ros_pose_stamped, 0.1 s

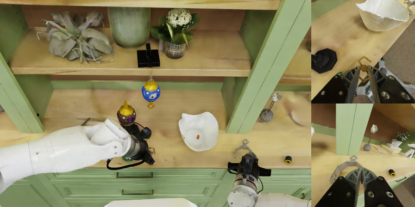R 449 -410 52, 82 -46 -34, -37 -88 31, 3. L 458 1 76, 34 -38 -86, -74 -68 1, 17. Camera 2 2 909, 65 -4 -76, -3 -100 2
right_pose: {position: {x: 0.4489, y: -0.4103, z: 0.0521}, orientation: {x: 0.816, y: -0.074, z: 0.523, w: 0.236}}
right_gripper: {position: 0.0034}
left_pose: {position: {x: 0.4578, y: 0.0010, z: 0.0762}, orientation: {x: 0.883, y: -0.388, z: 0.240, w: 0.109}}
left_gripper: {position: 0.0166}

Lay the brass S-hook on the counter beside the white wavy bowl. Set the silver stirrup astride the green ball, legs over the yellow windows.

right_pose: {position: {x: 0.4440, y: -0.4074, z: 0.0465}, orientation: {x: 0.810, y: -0.144, z: 0.533, w: 0.198}}
right_gripper: {position: 0.0000}
left_pose: {position: {x: 0.4611, y: -0.0263, z: 0.0599}, orientation: {x: 0.866, y: -0.422, z: 0.241, w: 0.121}}
left_gripper: {position: 0.0012}
